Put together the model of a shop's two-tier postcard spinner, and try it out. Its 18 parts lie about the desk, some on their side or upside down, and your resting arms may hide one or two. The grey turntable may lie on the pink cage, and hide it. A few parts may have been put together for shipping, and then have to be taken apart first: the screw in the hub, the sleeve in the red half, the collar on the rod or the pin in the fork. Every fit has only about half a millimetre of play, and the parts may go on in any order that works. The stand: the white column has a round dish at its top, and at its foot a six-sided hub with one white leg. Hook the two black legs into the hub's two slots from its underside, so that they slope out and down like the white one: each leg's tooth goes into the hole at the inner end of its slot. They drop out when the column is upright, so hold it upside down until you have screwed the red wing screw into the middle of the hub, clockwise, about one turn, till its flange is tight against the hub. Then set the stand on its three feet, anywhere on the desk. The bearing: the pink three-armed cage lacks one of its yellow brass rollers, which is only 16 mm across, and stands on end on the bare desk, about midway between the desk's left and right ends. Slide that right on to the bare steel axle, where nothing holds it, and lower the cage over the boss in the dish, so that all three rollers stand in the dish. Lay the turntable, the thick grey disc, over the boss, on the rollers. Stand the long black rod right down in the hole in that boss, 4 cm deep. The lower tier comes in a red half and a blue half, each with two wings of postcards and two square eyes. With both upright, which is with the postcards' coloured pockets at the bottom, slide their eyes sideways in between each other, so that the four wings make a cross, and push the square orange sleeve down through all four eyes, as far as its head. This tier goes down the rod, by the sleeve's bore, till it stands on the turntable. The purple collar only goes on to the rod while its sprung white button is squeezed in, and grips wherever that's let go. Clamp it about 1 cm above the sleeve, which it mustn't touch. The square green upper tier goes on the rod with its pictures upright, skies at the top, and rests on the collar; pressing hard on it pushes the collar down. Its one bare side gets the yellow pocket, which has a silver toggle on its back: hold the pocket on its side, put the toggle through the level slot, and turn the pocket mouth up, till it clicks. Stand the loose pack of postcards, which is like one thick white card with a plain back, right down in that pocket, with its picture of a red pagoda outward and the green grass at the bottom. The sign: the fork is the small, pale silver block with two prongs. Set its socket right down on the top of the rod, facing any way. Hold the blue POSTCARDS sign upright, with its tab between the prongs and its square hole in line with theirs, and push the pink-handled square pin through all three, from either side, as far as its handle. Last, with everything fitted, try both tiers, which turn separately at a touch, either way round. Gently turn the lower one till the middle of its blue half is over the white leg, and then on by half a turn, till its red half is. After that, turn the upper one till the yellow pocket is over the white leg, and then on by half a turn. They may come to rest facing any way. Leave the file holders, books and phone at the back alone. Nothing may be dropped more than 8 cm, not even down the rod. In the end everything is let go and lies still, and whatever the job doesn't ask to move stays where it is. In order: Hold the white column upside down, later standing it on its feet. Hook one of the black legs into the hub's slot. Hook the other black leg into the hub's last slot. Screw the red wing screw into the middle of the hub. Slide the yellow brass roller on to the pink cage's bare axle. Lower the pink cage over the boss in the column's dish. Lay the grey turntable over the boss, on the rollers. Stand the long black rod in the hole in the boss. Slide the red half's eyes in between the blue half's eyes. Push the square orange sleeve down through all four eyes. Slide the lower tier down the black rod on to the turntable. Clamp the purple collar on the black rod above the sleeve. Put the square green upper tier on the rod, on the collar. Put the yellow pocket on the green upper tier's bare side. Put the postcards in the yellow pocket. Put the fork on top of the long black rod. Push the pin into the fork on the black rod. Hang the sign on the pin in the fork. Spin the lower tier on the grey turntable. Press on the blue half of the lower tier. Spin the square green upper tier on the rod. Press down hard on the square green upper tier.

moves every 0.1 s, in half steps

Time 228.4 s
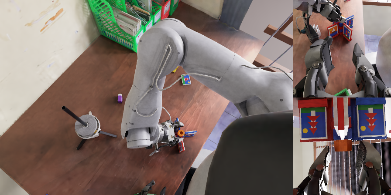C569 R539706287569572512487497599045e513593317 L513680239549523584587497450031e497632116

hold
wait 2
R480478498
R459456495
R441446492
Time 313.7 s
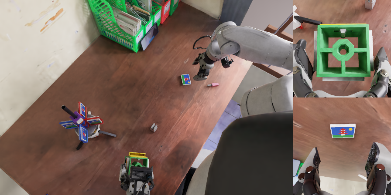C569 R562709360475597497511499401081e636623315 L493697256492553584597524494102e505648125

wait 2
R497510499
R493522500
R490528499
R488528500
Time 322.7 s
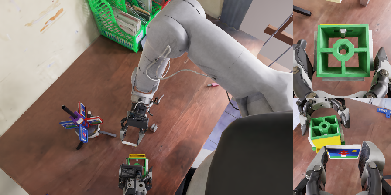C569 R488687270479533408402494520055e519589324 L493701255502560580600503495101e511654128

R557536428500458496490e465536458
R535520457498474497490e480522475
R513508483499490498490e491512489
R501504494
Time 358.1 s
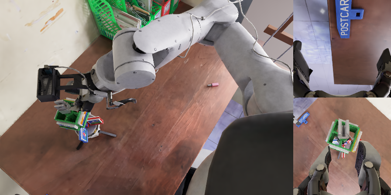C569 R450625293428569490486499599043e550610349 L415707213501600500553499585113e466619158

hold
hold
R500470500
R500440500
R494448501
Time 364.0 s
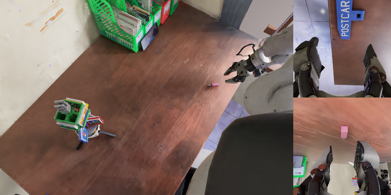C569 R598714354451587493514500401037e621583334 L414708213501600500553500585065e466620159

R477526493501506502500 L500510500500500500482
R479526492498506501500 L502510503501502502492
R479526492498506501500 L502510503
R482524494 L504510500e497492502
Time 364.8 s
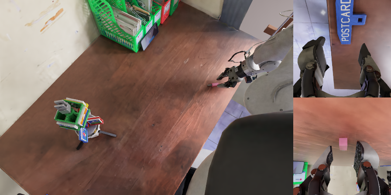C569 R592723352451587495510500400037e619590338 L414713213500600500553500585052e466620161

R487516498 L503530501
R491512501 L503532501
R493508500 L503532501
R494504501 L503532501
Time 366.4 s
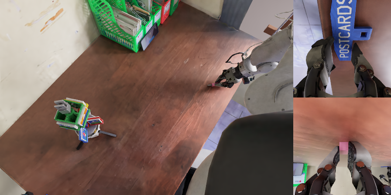C569 R591725352451587495509500400013e618591338 L414725213500600501553499585027e467626166

R500452500 L502454499
R500404500 L502406499
R502426508 L490424504
R507472507 L491468505
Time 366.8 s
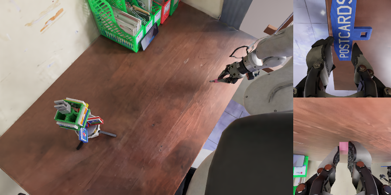C569 R590713352451587496509500400013e622582332 L414713213500600501554500584027e466621161

R503498501
hold
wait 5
L485490507501504506490e499496498
L451464528503516524490e496482500
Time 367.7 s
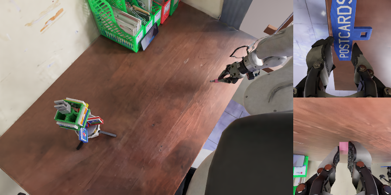C569 R591713352451587495509500400013e622582332 L412712214496600501555501583027e466619161

L405420563507534550490e489464502
L377368601511550568490e486446504
L376320635513562582490e486432504
L401278664515572589490e488424503
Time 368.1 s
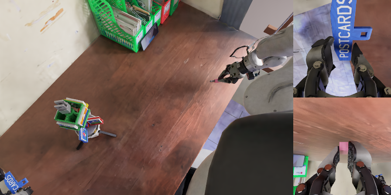C569 R591713352451587495509500400013e622582332 L388683236451585519575530559027e463609161

L448248687516582591490e491418501
L504240690514586588490e496416498
L561256679509586584490e501420497
L603292653506580571490e505428497
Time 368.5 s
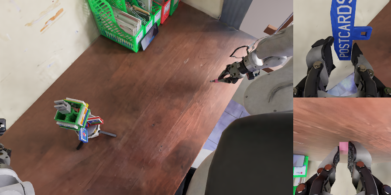C569 R591713352451587495509500400013e622582332 L392633274435543563566573519027e462594161

L622340618501570558490e507438496
L606390578499552545490e507452496
L568440542500532526490e505470497
L527480514499512510490e502488499
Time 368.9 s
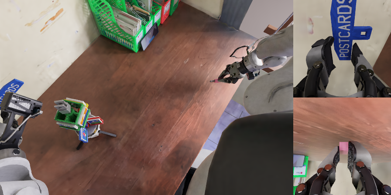C569 R591713352451587495509500400013e622582332 L410613288449527582548588501027e464585161

L503498501
L500502500
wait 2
L504496502501504506490e500500500
L521490511505516523490e501500494
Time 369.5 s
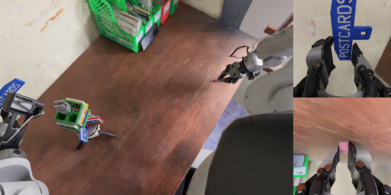C569 R591713352451587495509500400013e622582332 L411612289451523584543590500027e464585160

L548486517509530541490e501500490
L580494516510544550490e501502486
L605510511507550550490e502502485
L607522502505548542490e502502487
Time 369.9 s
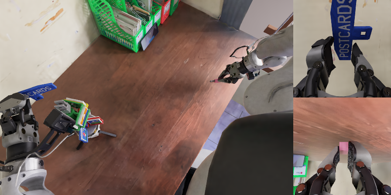C569 R591713352451587495509500400013e622582332 L428611292475503597509600499027e464585158

L578524497501534525490e502500492
L530512496499512510490e500500496
L506502499
L500498500
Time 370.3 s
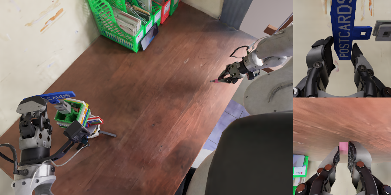C569 R591713352451587495509500400013e622582333 L435613291484501599501600499027e464585157

hold
hold
R483502503502494503490e498506504
R432506511507480512490e492522517
R357508520515460524490e478544532
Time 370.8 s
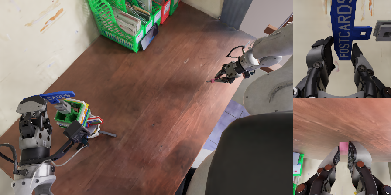C569 R583714353448585493520504402013e620585335 L435613292484501599501600499027e464585157

R278500521523444537490e464564548
R214478512531432551490e446578557
R168444490539424563490e426588559
R285452486523454542490e449556536
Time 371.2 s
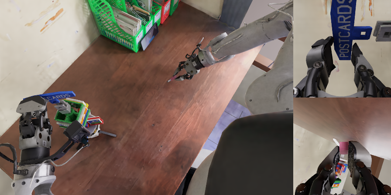C569 R530709355428567481553536424013e610599345 L435613292484501599501600499027e464585157

R276422468525454548490e438554533
R221374444541438564490e408564538
R275386448528456553490e428548528
R300366426526460554490e424542521
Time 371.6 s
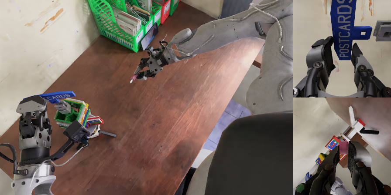C569 R486689346417545468555570454013e596608350 L435613292484501599501600499027e464585157

R283324399539450568490e399542520
R328342418525464555490e420528514
R364338412524468554490e423518508
R369318397530466561490e411518503
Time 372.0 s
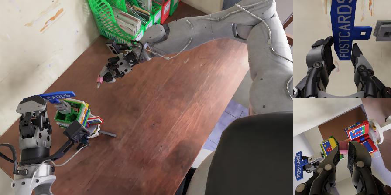C569 R453658329415520452530594485013e581614353 L435613292484501599501600499027e464585157

R367278375529464569490e400516498
R416328401521474553490e422508496
R456396440510486531490e453502496
R483456475503494512490e480500498
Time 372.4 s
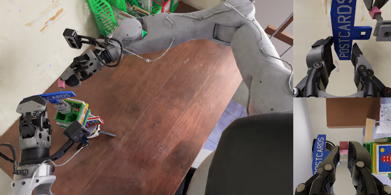C569 R438629311420500440501600500013e567615352 L435613292484501599501600499027e464585157

R495490496
R499498503
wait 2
L504504502
L505508504
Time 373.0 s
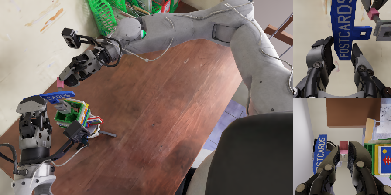C569 R438628311420500440500600500013e567615352 L435613292484501599501600499027e464586157

L502514503
L504518502
L503516501
L503516501
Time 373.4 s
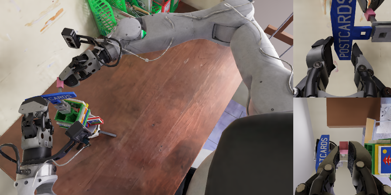C569 R438628311420500440500600500013e567615352 L435615292484501599500600499027e464586157

L501518502
L501518502
L501518502
L503518501
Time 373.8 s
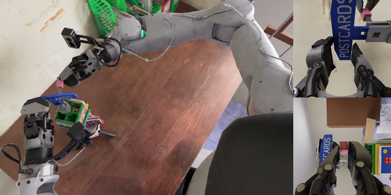C569 R438628311420500440500600500013e567615352 L435617292484501599500600499027e464587158

L503516501
L503516501
L501518502
L501518502
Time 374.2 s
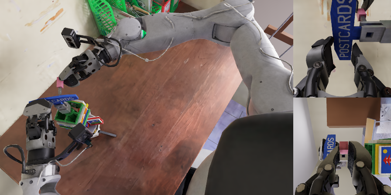C569 R438628311420500440500600500013e567615352 L435620292484501599500600499027e463588158

L503512501
L503506501
L503504501
L503504501
L501504502
L503504501
hold
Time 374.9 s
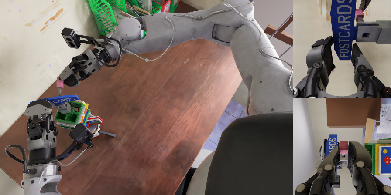C569 R438628311420500440500600500013e567615352 L435620292484501599501600499027e463589159

hold
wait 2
R501500497 L501500502501502497490
R500500493 L499502503
R502500492
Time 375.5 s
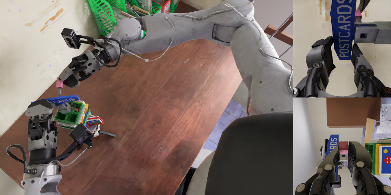C569 R438628311420500439500600500013e567615352 L436621292485501599502600499027e463589159

R503502489
R502502492 L501498502
R502504492
R502506492
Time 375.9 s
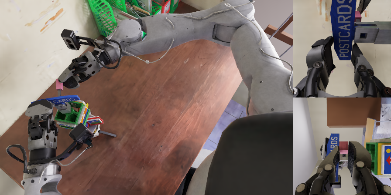C569 R438627309420499439499600500013e567615352 L436621292485501599502600499027e463589159

R504506491
R504506491
R504506491
R503506493
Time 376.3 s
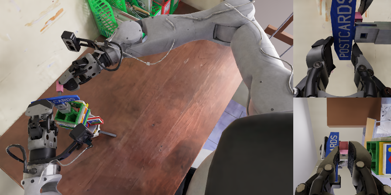C569 R438627308420499439499600500013e567615352 L436621292485501599502600499027e463589159

R502506496
R500506500
R500506500
R500504500
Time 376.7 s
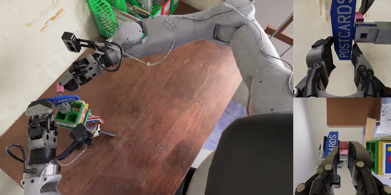C569 R439628308420500439500600500013e567616352 L436621292485501599502600499027e463589159

hold
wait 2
R501502497
R500500493
R503500489
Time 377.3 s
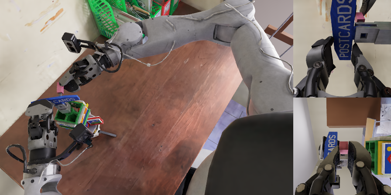C569 R439628307420500440500600500013e567616352 L436621292485501599502600499027e463589159

R502500492
R502500492
R503500489
R504500488
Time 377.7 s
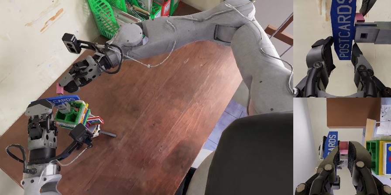C569 R439628306420500441500600500013e567616352 L435621292485501599502600499027e463589159

R504500488
R505502485
R503502486
R502504485
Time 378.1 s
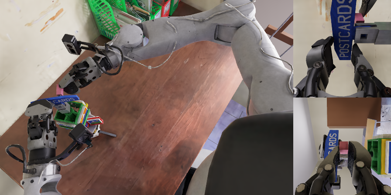C569 R439627305420499440499600500013e568616352 L435621292485501599502600499027e463589159

R503504486
R503504489
R503504489
R503504486
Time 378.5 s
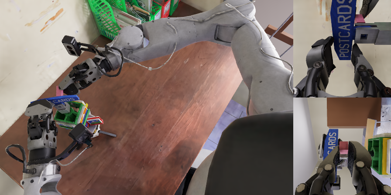C569 R439628304420499441499600500013e568616352 L435621292485501599502600499027e463589159

R500500500500500500490
hold
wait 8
R501500494
R502500492
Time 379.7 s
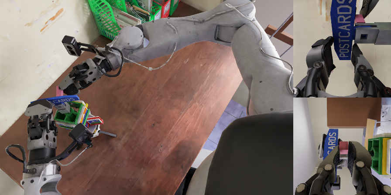C569 R439628304419499441499600500013e568616352 L435621292485501599502600499027e463589159

R502500492
R503500489
R502500485
R502500485
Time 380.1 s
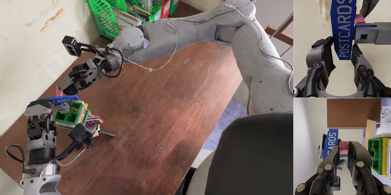C569 R439628304419499442499600500013e568616352 L435621292485501599502600499027e463589159

R500500500500500500490
hold
hold
hold
hold
R502498499 L501498502
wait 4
R501498494
R502498492
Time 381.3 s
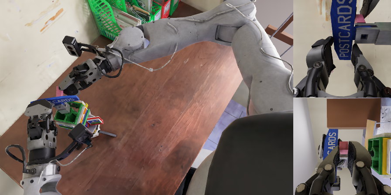C569 R439628303419500441499600500013e568615352 L435621292485501599502600499027e463589159

R501498490
R500498496
R499498494
R499500494
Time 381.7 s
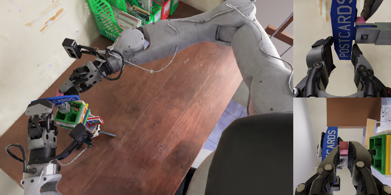C569 R439627301419500441500600500013e568616352 L435621292485501599502600499027e463589159

R500500496
R500500496
R500500496
hold
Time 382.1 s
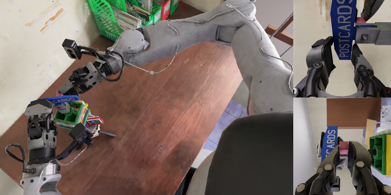C569 R439627301419500441499600500013e568616352 L435621292485501599502600499027e463589159

hold
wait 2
R501500497500500500520 L500500500498500501516
R501500497500500500520 L500500500498500501516
R501500497500500500516 L499500498500500500514
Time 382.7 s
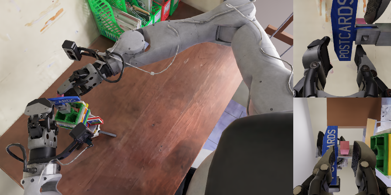C569 R440627300419499441499600500030e568616352 L436621292486502599502600498040e463589159

R499500506 L496500498
R499500506 L496500498
R498500504
hold
R508500509 L498500489
R516500514 L500500481
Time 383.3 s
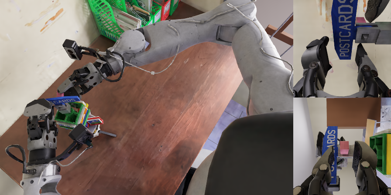C569 R440627301419500441499600500032e569615352 L436621291485502599502600499041e463589158

R518500515 L503500477
R516500511 L504500479
R515500509 L503500482
R514500508 L502500485
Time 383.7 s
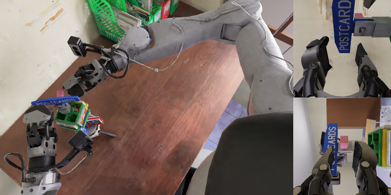C569 R443627303419500442500600500032e572615353 L436621287485502599502600499041e464589154

R513500506 L502500487
R510500505 L503500489
R510500505 L504500488
R510500505 L503500489
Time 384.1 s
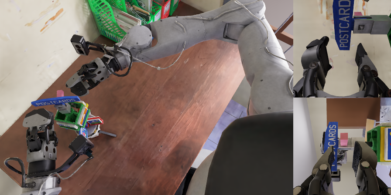C569 R445628305419500442500600500032e574614353 L437621285485502599502600499041e464588152

R509500504 L501500490
R509500504 L501500490
R509500504 L503500489
R509500504 L503500489
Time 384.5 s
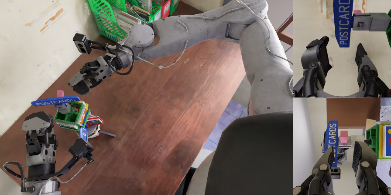C569 R447628306419500442499600500032e576614353 L437621283485502599502600499041e465588150

R508500502 L502500492
R508500502 L502500492
R509500504 L502500492
R509500504 L503500489
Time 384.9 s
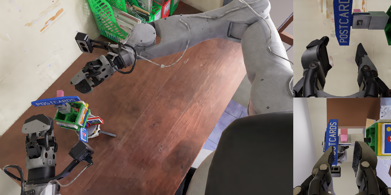C569 R448628307419500442499600500032e577613353 L437621282485502599502600499041e465588149

R509500504 L503500489
R509500504 L502500492
R507500503 L501500494
L502498496
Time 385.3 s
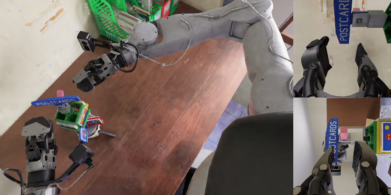C569 R449628308419500442500600500032e578613353 L437621280485502599502600499042e466588147

hold
hold
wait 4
L502500485501498502500e504496488
L506494445503498505500e518484456
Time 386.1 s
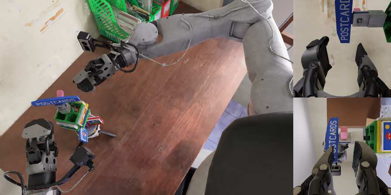C569 R449628308419500441500600500032e578613353 L438620277485501599501600500042e467587144

L515488402504496507500e536476421
L525480384509496506500e551476403
L536474398513496502500e553484414
L527480434509496499500e540492443
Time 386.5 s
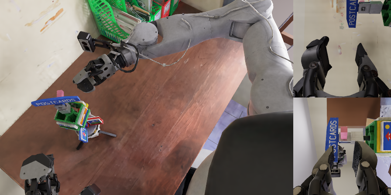C569 R449628308419500441500600500032e578613353 L443616257483494598497600506042e475583129

L514490473e518498475
L503496493
hold
hold
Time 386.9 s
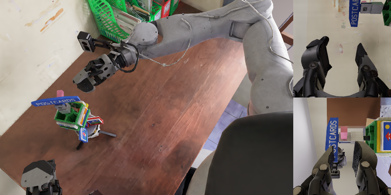C569 R449628308419500441500600500032e578613353 L445615255482493598497600507042e477583126

hold
R500502500503500501500e500500500
R494512501511502503500e496496500
R489524505524504504500e491492501
R484530508535506507500e489488502
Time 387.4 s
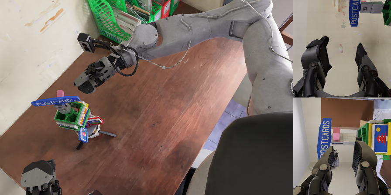C569 R448632308418505443498599512032e577612353 L444615255482493598497600507042e477583126

R479528515541506510500e485484502
R477528519548506513500e483480503
R476524526553506517500e483476503
R477518528555504520500e485474502
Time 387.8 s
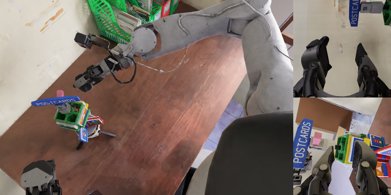C569 R445639312415516450490588546032e575608354 L444615255482493598497600507042e477583126

R479512531556504522500e485470502
R482504532556502522500e487468501
R486496530554498523500e490468499
R489488528550496523500e493470500
